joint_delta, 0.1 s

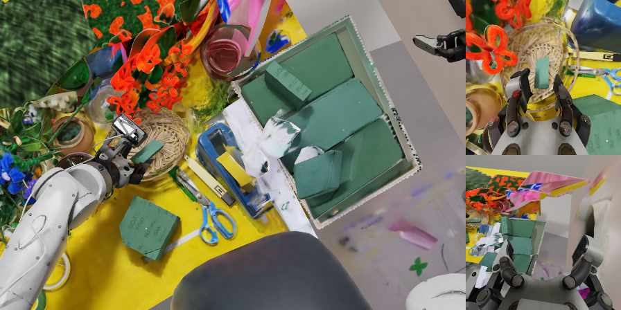R joints -56 30 47 -110 14 -15 11, 447 -473 383, 81 21 -55, 27 -96 3, 121. L joints 34 -50 -14 -79 37 -20 -27, 475 110 67, 31 -56 -77, -87 -49 1, 42. Camera 180 4 1281, 18 -7 -98, -35 -94 0

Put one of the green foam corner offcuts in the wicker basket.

L478558491429486464463501
